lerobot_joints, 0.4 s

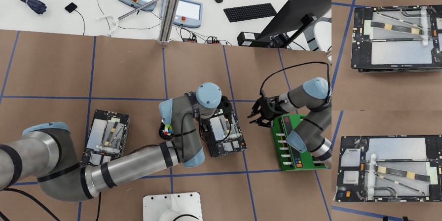R joints 52 -86 113 -72 134 -43, 422 -369 172, -4 25 -97, 99 16 0, 24. L joints -27 -149 -84 -95 -110 7, 413 -116 168, 3 -24 -97, -99 -11 0, 88. Camera 149 195 980, 36 -18 -92, -7 -98 17
{"right_j1.pos": 51.5, "right_j2.pos": -86.1, "right_j3.pos": 112.9, "right_j4.pos": -71.9, "right_j5.pos": 133.6, "right_j6.pos": -42.6, "right_grip.pos": 28, "left_j1.pos": -27.0, "left_j2.pos": -149.1, "left_j3.pos": -84.1, "left_j4.pos": -95.2, "left_j5.pos": -110.0, "left_j6.pos": 7.5, "left_grip.pos": 100}

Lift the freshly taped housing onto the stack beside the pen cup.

{"right_j1.pos": 51.6, "right_j2.pos": -86.1, "right_j3.pos": 112.9, "right_j4.pos": -71.9, "right_j5.pos": 133.6, "right_j6.pos": -42.6, "right_grip.pos": 28, "left_j1.pos": -23.8, "left_j2.pos": -155.0, "left_j3.pos": -77.8, "left_j4.pos": -97.0, "left_j5.pos": -106.8, "left_j6.pos": 3.0, "left_grip.pos": 100}
